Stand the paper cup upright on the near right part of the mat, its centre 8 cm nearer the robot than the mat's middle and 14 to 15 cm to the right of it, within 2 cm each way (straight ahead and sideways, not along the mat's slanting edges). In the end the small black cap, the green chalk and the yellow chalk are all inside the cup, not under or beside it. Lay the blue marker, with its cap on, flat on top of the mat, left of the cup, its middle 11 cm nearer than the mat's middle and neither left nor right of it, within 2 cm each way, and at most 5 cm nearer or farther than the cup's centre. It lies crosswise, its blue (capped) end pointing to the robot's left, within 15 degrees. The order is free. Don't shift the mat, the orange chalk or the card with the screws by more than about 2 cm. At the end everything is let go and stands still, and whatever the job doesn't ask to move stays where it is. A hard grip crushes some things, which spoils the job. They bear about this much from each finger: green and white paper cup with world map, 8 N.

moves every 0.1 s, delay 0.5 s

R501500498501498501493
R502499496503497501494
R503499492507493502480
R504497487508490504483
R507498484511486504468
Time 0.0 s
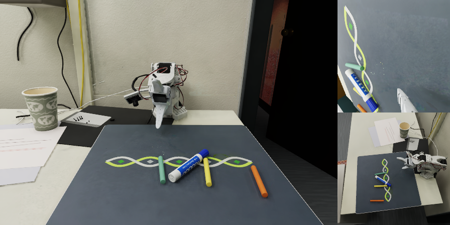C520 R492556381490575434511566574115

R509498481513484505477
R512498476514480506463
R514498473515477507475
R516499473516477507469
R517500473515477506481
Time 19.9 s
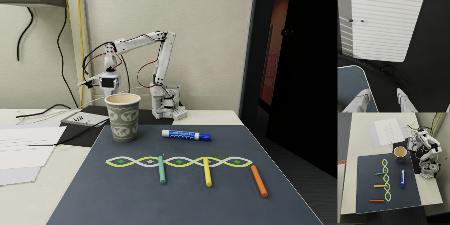C520 R458556411497600498512503599022

hold
R500511501
R501523501500502500500
R504525502500503498500
R504521502
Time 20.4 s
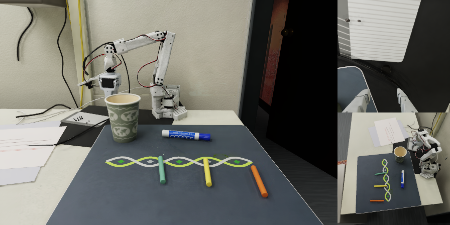C520 R458556411498600498513502599022

R503511501
R502504500500500499484
R502503500500500499484
R503502501500500498491
R503502501
R503502501
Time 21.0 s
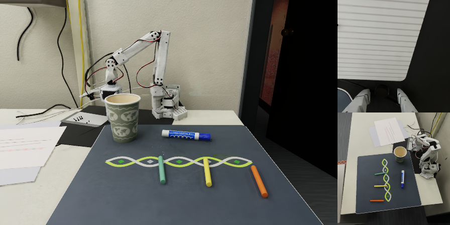C520 R458565411497600498516503599022

R503502501
R502496500500500500504
R502491500
R501483501499500503500
R497475500499500507500
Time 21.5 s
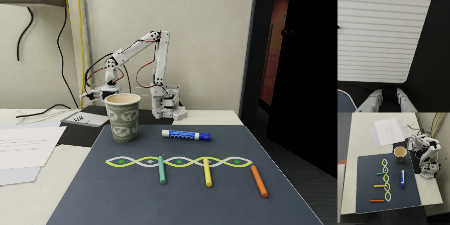C520 R457565411496600497516503599011

R495482499499500506500
R495491499499500504500
R496494499499500504500
R496495499499500503500
R496495499499500503500
R496496499
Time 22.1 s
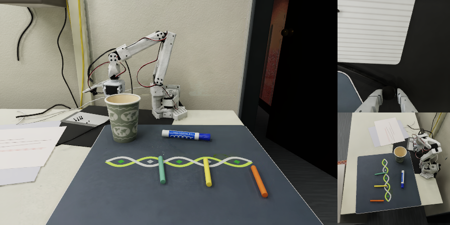C520 R460561412498600498516502599011

R497496499
R498498499
hold
hold
hold
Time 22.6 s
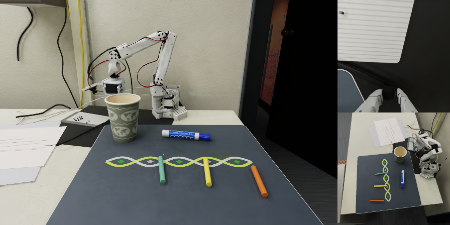C520 R460560412496600498516503599011

R500490496500495501500
R501481491500491502500
R501475486499487504500
R502473483499483504500
R502474482499481505500
R503476481499481505500
R505480482499482504500
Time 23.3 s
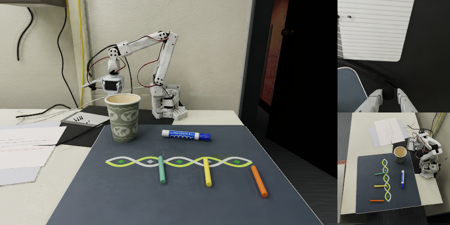C520 R459556411495600497513504599011

R506483482499481504500
R507487482498481505500
R507489482498482506500
R509490483498482505500
R509491483498482505500
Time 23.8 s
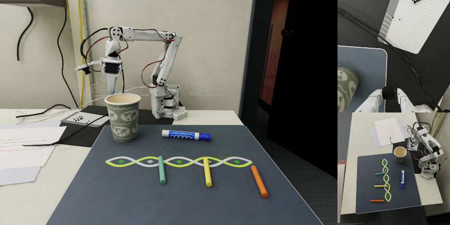C520 R461543402489599493483505598011

R511493483498481504500
R512494483498481504500
R513495484499481504500
R513496484499482503500
R513497485499483503500
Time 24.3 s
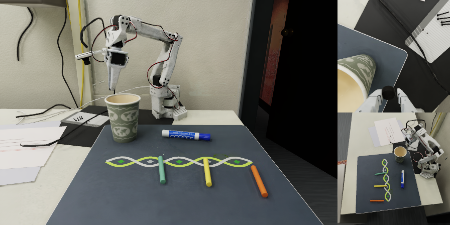C520 R464537393483597485454506588011

R512498487500484502500
R510499491500487502500
R507500493500491501500
R504500496500495501500
R502501498501497500500
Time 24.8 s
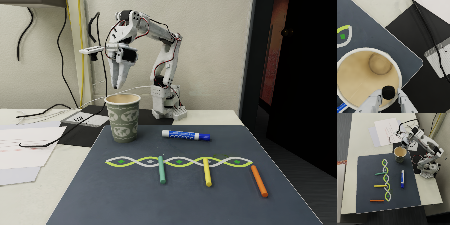C520 R470535385484596477429505570011

hold
hold
hold
hold
hold
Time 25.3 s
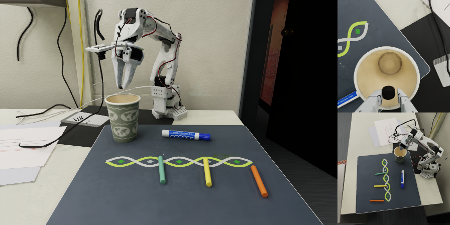C520 R473534383484595474421504562011

hold
hold
R501506499503499498500
R501511498506498496500
R502518498510498493500
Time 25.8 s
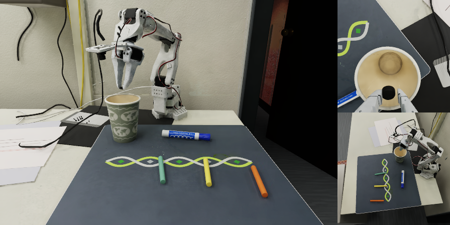C520 R473534383485595474420504561011

R502522497512498492500
R502523498510499493500
R501523499508499495500
R501520500506500496500
R502521502506500496500
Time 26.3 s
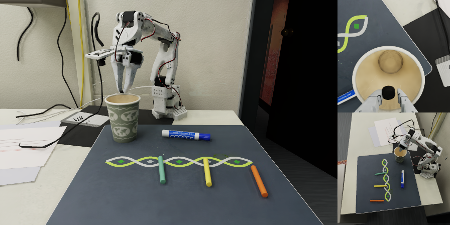C520 R474538382491598482419503559011

R501519502506500496500
R501517502505500497500
R501511501503500498500
R501504502
R500501501501500499514
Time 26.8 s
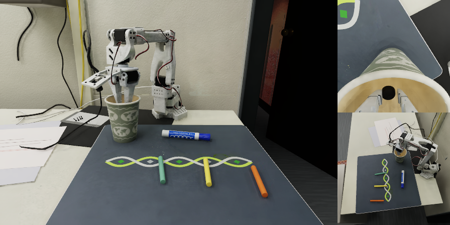C520 R474548381498600494419502558011

R500501501
R501501502
R500501501500501500492
R500500501500501500491
R500500501500501500494
